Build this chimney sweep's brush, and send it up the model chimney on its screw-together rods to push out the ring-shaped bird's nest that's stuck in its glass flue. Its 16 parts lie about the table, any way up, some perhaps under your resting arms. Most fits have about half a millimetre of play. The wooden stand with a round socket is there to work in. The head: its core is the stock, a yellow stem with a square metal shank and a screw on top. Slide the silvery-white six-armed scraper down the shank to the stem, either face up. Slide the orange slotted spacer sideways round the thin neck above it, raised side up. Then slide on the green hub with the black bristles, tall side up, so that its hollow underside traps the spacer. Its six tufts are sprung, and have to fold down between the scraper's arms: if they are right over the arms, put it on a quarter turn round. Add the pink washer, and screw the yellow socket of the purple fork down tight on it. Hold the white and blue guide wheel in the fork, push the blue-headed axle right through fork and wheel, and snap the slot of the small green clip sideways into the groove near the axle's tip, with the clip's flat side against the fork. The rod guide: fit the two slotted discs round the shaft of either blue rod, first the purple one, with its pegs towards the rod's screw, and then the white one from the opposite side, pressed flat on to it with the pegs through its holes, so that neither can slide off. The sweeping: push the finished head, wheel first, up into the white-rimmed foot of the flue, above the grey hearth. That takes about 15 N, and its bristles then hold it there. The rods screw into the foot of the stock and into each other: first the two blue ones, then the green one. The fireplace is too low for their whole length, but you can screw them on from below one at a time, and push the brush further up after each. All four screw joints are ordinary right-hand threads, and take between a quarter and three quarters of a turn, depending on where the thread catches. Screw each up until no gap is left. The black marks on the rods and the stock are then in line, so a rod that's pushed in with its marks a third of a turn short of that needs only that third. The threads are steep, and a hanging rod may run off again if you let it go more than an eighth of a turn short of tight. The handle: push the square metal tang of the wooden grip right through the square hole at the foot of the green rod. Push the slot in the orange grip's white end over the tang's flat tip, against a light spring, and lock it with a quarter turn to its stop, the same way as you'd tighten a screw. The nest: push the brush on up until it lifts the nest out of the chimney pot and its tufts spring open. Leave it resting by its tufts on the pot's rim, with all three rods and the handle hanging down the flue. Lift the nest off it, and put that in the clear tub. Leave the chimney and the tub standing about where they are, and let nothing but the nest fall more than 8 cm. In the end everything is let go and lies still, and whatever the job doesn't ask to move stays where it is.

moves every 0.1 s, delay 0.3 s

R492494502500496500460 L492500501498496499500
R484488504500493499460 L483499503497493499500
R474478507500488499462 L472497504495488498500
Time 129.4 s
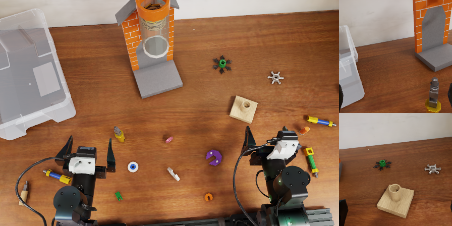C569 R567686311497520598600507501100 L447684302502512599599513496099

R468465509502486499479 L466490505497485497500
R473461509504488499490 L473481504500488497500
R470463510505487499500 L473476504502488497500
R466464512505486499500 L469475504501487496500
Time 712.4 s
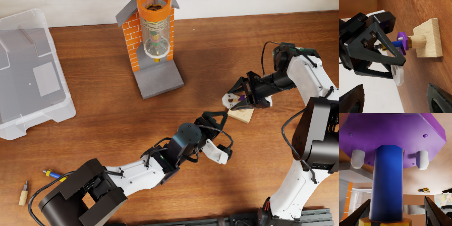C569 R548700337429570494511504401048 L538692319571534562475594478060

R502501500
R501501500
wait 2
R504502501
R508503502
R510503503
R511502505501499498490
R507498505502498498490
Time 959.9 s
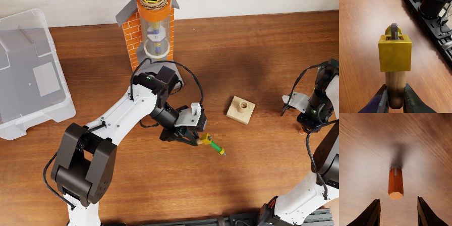C569 R610712320520596483568499574035 L520694302570558458467474409015

R497508501 L490510503501499506490
R497509501 L491510503502499506490
R497507500 L491510503502499506490
R497504501 L490510502501499506490
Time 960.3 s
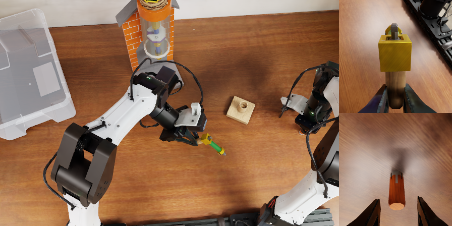C569 R610715320520596482568499573035 L520694302570558458467474409015

R498502501 L490511502501499507490
R498501501 L490511502501499507490
R498501501 L490510502501499506490
R497501501 L490510503502499506490
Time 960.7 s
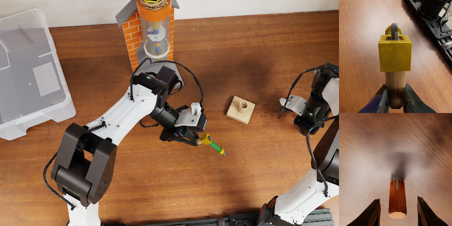C569 R610717320520596482568500573035 L520694302570558458467474409015

R498501501 L490511503502499506490
R498501501 L490510502501499507490
R497501501 L490510502501499507490
R497501501 L490511502501499506490
R497501501 L490510503502499506490
R498501501 L490510503502499506490
R498501501 L490510502501499507490
R498501501 L490511502501499507490
R498501501 L490510502501499506490
R498501501500500500474 L490510503502499506490
R498500501500500500474 L490510503502499506490
R499500500500500500489 L490510502501499507490
R499500500500500500493 L490510502501499507490
R499500500500499500493 L490510503502499506490
R499500500500499500493 L491510503502499506490
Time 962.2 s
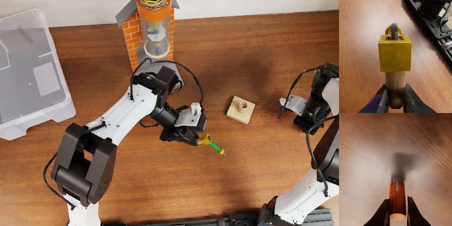C569 R610717320519596482568500573016 L520694302570558458467474409015

L490511502501499506490
L490510502501499507490
L490510502501499507490
L490510503502499506490
L490511503502499506490
L490510502501499506490
L490510502501499507490
L490510502501499507490
L490511503502499506490
L490510503502499506490
L490510502501499507490
R498487500 L490510502501499507490
R497475501 L490509503502499506490
R487466505502498503490 L490509503502499506490
R480457516508497504490 L490510503502499506490
R476453522512497505490 L490510503502499506490
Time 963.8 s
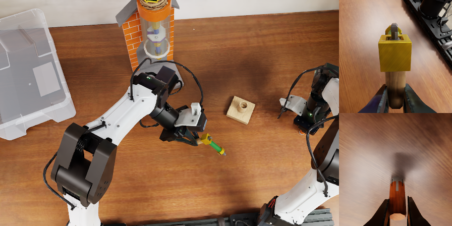C569 R610717319519596480568502573016 L520694302570558458467474409015

R470455521513497507490 L490509502501499506490
R465460518512497509490 L490509502501499507490
R461464516511497510490 L490510503502499506490
R459464514511497511490 L490510503502499506490
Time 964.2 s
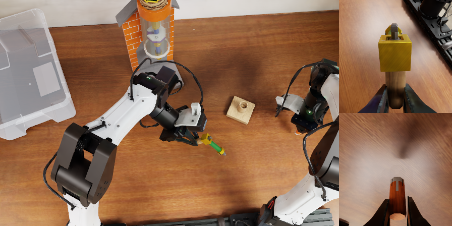C569 R602709318513597480565506576016 L520694302570558458467474409015

R459463512511497511490 L490510502501499506490
R459462511511497511490 L490509502501499507490
R459462509511498512490 L490509502501499506490
R458462506510498512490 L490510503502499506490
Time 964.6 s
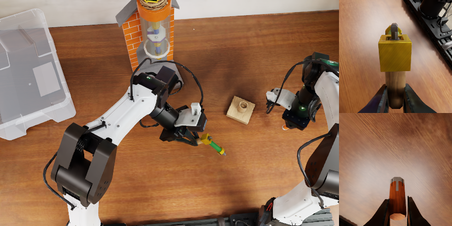C569 R588702319502599485558511581016 L520694302570558458467474409015

R458462503509498513490 L490510503502499506490
R458461501509497513490 L490509503502499506490
R458461499508497513490 L490509502501499507490
R458461498508497514490 L490510502501499506490
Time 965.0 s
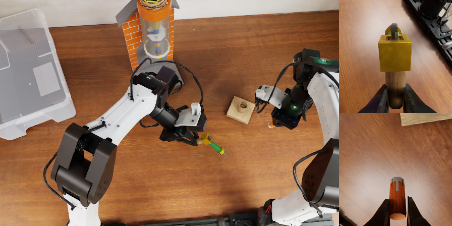C569 R577696318493599489553513584016 L520694302570558458467474409015

R459461495508498514490 L491510503502499506490
R460460492507498514490 L490510503502499506490
R460460490506497514490 L490509502501499507490
R460460489506497515490 L490509502501499507490
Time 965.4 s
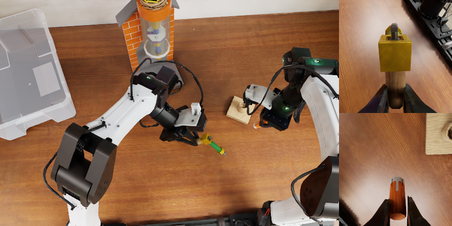C569 R565689315481598490546518587016 L520694302570558458467474409015

R462461488506497515490 L491510503502499506490
R465463487505498514490 L490509503502499506490
R475469493505500510490 L490509502501499506490
R477474494504500509490 L490510502501499506490
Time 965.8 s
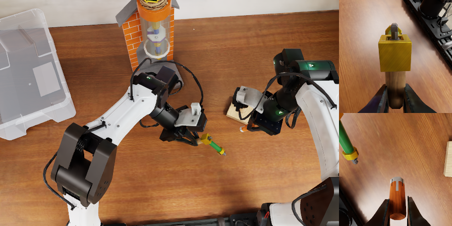C569 R553681310470595490538522590016 L520694302570558458467474409015

R479477494503500508490 L490510503502499506490
R479478492503500508490 L491510503502499506490
R482478492503501507490 L490510502501499506490
R485481493503501506490 L490509502501499507490
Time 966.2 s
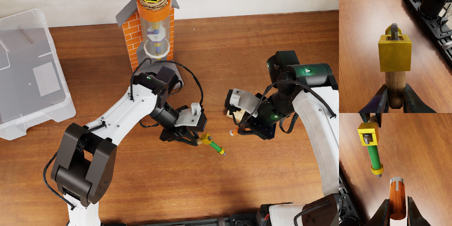C569 R546677306462592489533524591016 L520694302570558458467474409015

R487486495502501505490 L490509502501499507490
R488490497501502504490 L490510503502499506490
R489493496501502504490 L491509503502499506490
R489495497501502503490 L490510503502499506490
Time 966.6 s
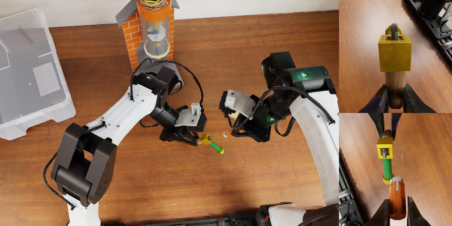C569 R541674304458590490530525592016 L520694302570558458467474409015

R490495497501502503490 L490510502501499506490
R492494498501502503490 L490509502501499507490
R494492499502502503490 L490509502501499506490
R495490499502502503490 L491509503502499506490
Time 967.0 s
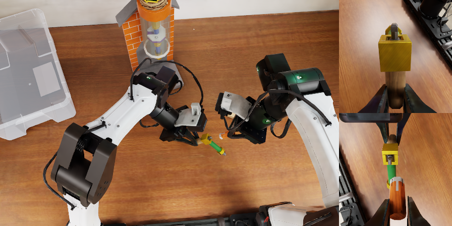C569 R539675303457589489529526592016 L520694302570558458467474409015

R496489499502501502490 L490510503502499506490
R496490499502501502490 L490510503502499506490
R496490499502501502490 L490510502501499507490
R497489499502502502490 L490510502501499507490
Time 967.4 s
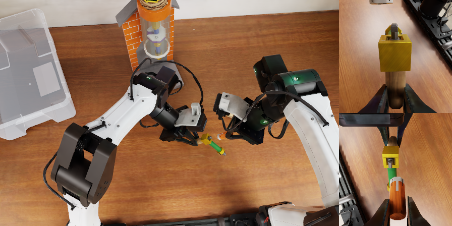C569 R538676303456589488530526592016 L520694302570558458467474409015

R497490499502502502490 L490509503502499506490
R497490499502501502490 L490509503502499506490
R497490499502501502490 L490510503502499506490
R497490499502501502490 L490509503502499506490
R497490499502501502490 L490510502501499506490
R497490499502501502490 L490510502501499506490
R497490499502501502490 L490509502501499506490
R497490500502501502490 L490510502502499506490
R497492500 L491510503502499506490
R498493502 L490510502501499507490
R499494502 L488512503502499508490
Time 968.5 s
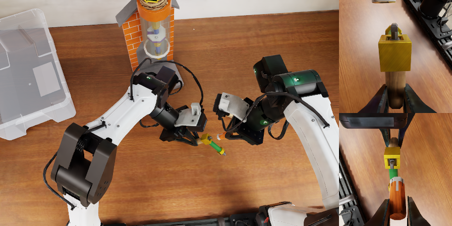C569 R537675303456589489530526592016 L520694302570558458467474409015

R499494502 L486514504503499510490
R499494503 L486516504504499511490
R499494503 L487514504504499510490
R499494503 L488512503502499509490
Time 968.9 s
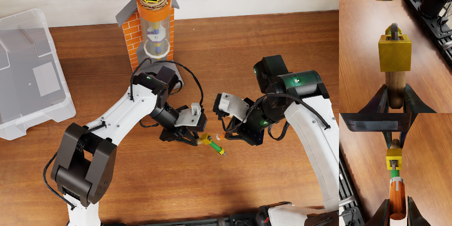C569 R537675303455589490530526592016 L520694302570558458467474409015

R499494503 L488511502502499508490
R499494503 L489510503502499507490
R499495502 L492507502501499504490
R499497501 L494503501499499502490
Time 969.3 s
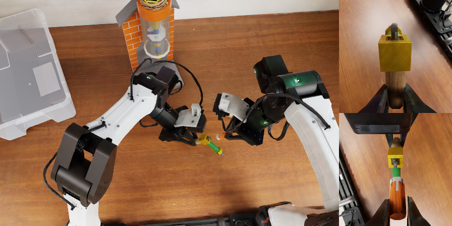C569 R537675303455589490530526592016 L519695303568561459468475409015

L494503500
L494504501
L493505502500499503490
L493506502500499504490
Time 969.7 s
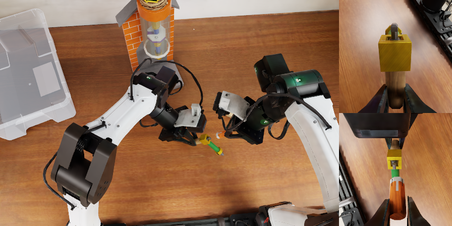C569 R537674303455589491530525592016 L519695303568561459467475409015

L493506502501499504490
L493506502501499504490
L493506502500499504490
L493506502500499504490
L493506502501499504490
L493506502501499504490
L493506502501499504490
L493506502500499504490
L492506502500499504490
L491508503501499505490
L490511503502499507490
L490510502502500507490
L491510502502500507490
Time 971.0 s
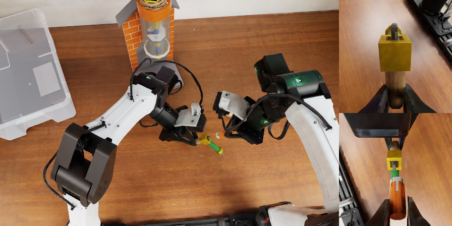C569 R537673303455589491530525592016 L519695303569560459467475409015

L492509502502500506490
L492508502502500505490
L494506501501499504490
L496503500500499502490
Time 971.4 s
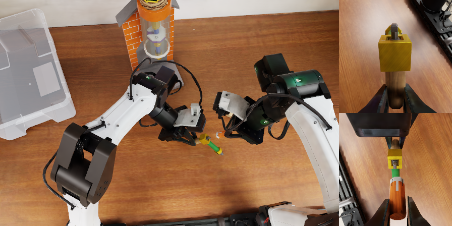C569 R537673303455589491530525592016 L518695303568561459468475409015

L496503500
L495503499
L495504500
L495504500
L495504500
L495504500
L495504500
L495504500
L496504499
L497503499
L497503499
L498502499
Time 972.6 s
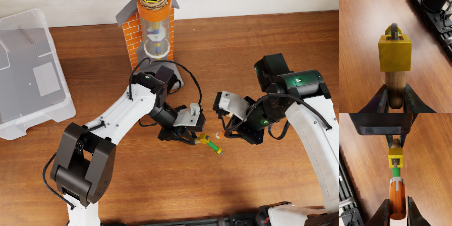C569 R537673303455589491530525592016 L518695303568561459468475409015

L498502499
L498502499
L498502499
L498502499
L498502499
L498502499
L498502499
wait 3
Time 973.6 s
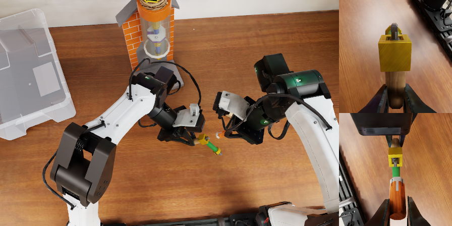C569 R537673303455589491530525592016 L518696303567562459469474409015

hold
R497503500
R494506500
R495507499
R495509499500500500490
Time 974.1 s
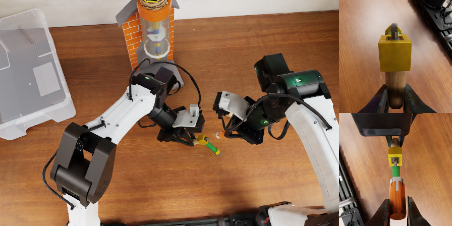C569 R537673303455589491530525592016 L517697303567562459469473409015

R495511498
R495513497
R495515496
R495515496498500499490
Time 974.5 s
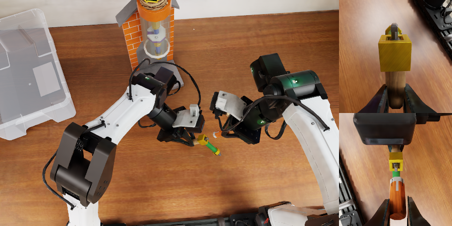C569 R535674304454589492529523593016 L517697303567562459469473409015

R495515496
R498512497
R501510497
R502509497
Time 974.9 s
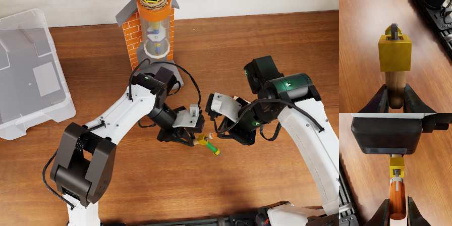C569 R532676303454589492528523593016 L517697303567562459469473409015

R502509497
R502509497
R502509497
R502509497
R502507498
R501504499
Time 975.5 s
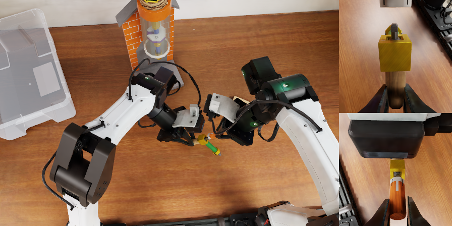C569 R532676303454589492528523593016 L517696303567562459469474409015

R501503500
R501502500
R501502500
hold
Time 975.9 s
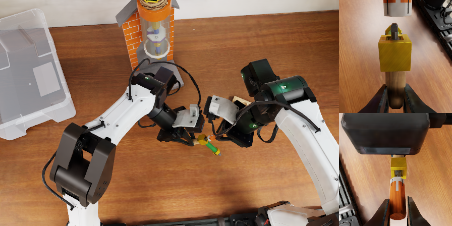C569 R532678303454589491529524593016 L517696303567562459469474409015

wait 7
R501501501
R501501501
R501501501
hold
hold
hold
R501501501
R501501502
hold
hold
hold
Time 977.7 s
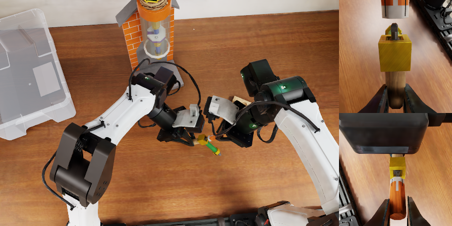C569 R532678303455589491529524593016 L517696303567563459469474409015

hold
R499502501
R497503501
R498503500
R499503499
R499502499
R499502499
R499502499
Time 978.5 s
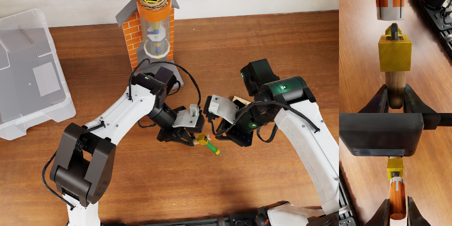C569 R532678303455589492529523593016 L517696303567563459469474409015

R499502499
R499502499
R499502499
R499502499
R499502499
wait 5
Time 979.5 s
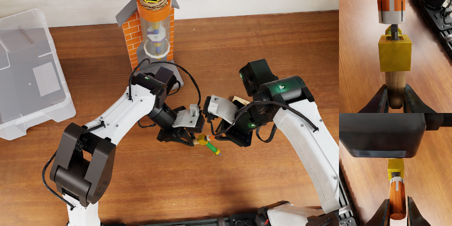C569 R531679303455589491529524593016 L517696303567563459469474409015

R500500498
hold
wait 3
R499500500
R497501500
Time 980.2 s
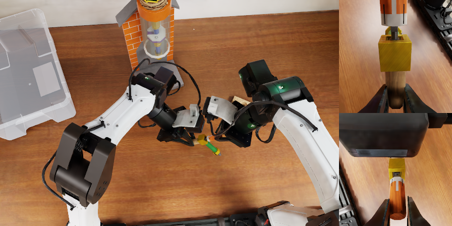C569 R531679303455589490529525592016 L517696303567563459469474409015

R498501500
hold
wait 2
R498501501
R497502501
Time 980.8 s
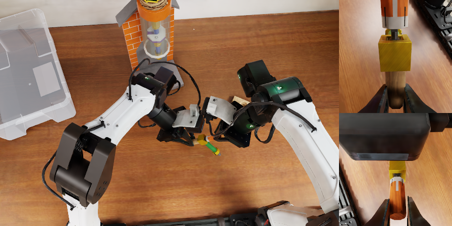C569 R531680303455589491529524593016 L517696303566563460469474409015

R498501501
hold
hold
hold
R498501501
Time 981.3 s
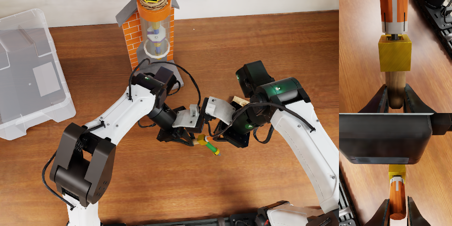C569 R530680303455589491529524593016 L517697303566563460469474409015

R497502501
R497503500
R497504500
R497503500
R498502500
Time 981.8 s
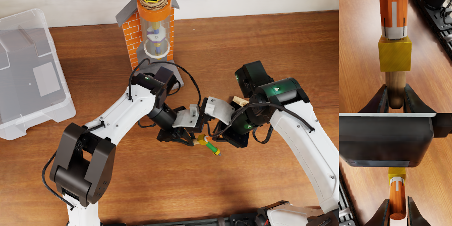C569 R530680303455589491529524593016 L517696303567562459469474409015

R498501500
R498501500
R498501500
R498501500
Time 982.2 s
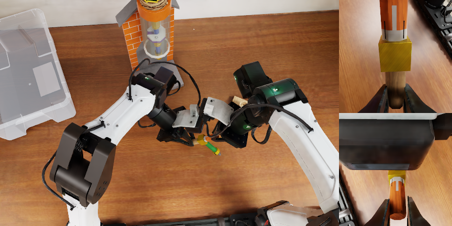C569 R529681303455589491529524593016 L517697303566563460469474409015

R498501500
hold
hold
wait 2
R498498502501500502490 L501498500
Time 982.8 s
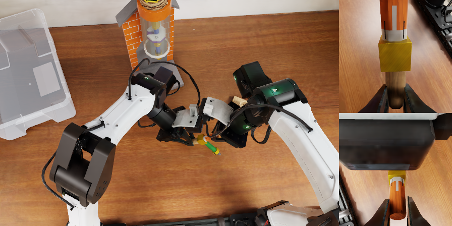C569 R529681303455589491529524593016 L517697303566563460470474408015

R497495504501501503490 L502498500498499500490
R497495503498504503490 L502498500
R497495502495506503490 L503498501
R497495502491511503490 L503497501500500499490
R497495502486516504490 L503496501501501498490
R498494502483519504490 L504495501
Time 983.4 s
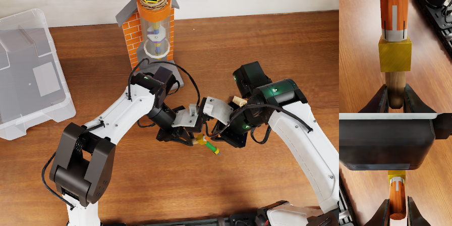C569 R529681303455589492530524592016 L517697303566563460470473408015

R497493503482520505490 L505495501500501497490
R497492504483521504490 L505494501500501497490
R497492504483521504490 L506494501501501496490
R497492504482522504490 L506494502501501496490
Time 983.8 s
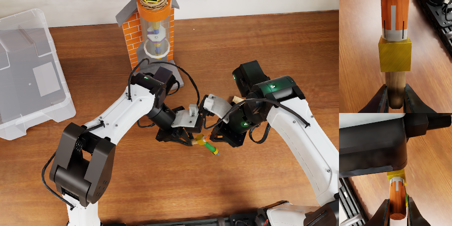C569 R529682303453587486544537582016 L516697303565564460471472408015

R497492504482522504490 L506494502501501496490
R498493503481522504490 L506494501500501496490
R498495501481522503490 L506494501500501496490
R498496501480521503490 L506494502501500496490
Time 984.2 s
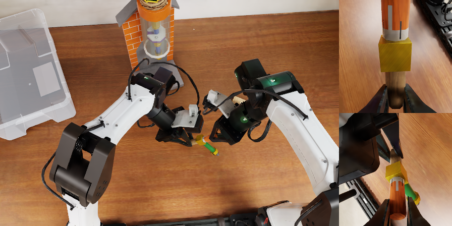C569 R529682303450584481557549566016 L516697303565565460471472409015

R499497500479521503490 L506494502501500496490
R498496500479522503490 L506494501500500496490
R498496500480522502490 L506494502500501496490
R499496500480521502490 L506494502501501496490
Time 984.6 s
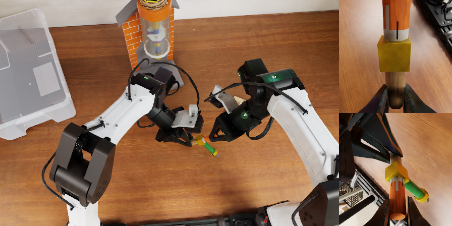C569 R529682303445580477568559543016 L516697303565565460471472409015

R499496500480522503490 L506493502501500496490
R498495501480522504490 L506494502501500496490
R498494501481522504490 L506494502500501496490
R498493500481522504490 L506494502501501496490
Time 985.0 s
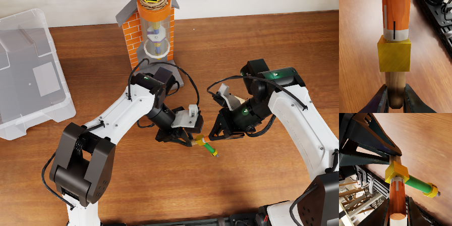C569 R529682303440576475575564518016 L516697303565565459471472409015

R498492499481522505490 L506494502501501497490
R498492500481521504490 L506495502501500497490
R498492500481521504490 L506495503501500497490
R499493500481521504490 L505495503501500497490
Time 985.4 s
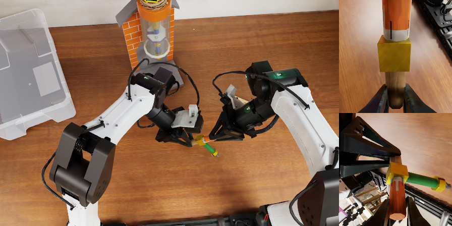C569 R529682303434571475574565487016 L516697302565564459471472409015

R498493500481522504490 L505495503501501497490
R498493500484519504490 L505495503501501497490
R499492500487516503490 L506495503501500497490
R499492500492511503490 L506495504502500497490
